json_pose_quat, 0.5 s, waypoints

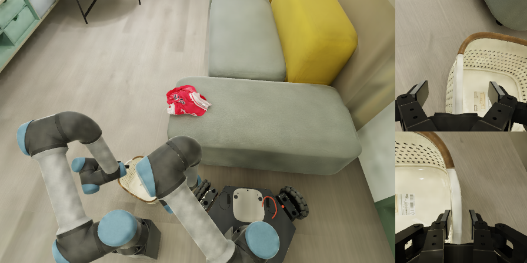R 276 181 147, 17 -2 -98, -46 -89 -6, 24. L 413 451 174, 38 -52 -76, -41 -84 36, 75. Camera -110 -14 1433, 54 2 -84, 7 -100 3
{"right": {"position": [0.276, 0.181, 0.147], "rotation": [0.011, -0.968, 0.237, -0.086], "gripper": 0.024}, "left": {"position": [0.413, 0.451, 0.174], "rotation": [0.239, 0.925, -0.159, 0.248], "gripper": 0.075}}

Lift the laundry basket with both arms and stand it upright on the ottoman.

{"right": {"position": [0.281, 0.184, 0.164], "rotation": [0.014, -0.965, 0.230, -0.128], "gripper": 0.000}, "left": {"position": [0.415, 0.451, 0.163], "rotation": [0.238, 0.925, -0.162, 0.248], "gripper": 0.008}}
